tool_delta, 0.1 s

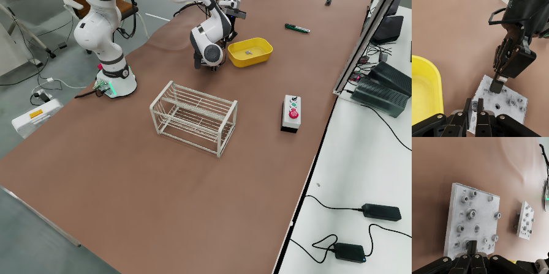R 41 813 1119, 5 64 76, 5 -77 64, 0. L 89 767 1177, -19 76 -62, -94 -33 -12, 11. Camera 869, -1 81 59, 100 1 0

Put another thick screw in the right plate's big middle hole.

R500500500500500500501 L497511507502504517489
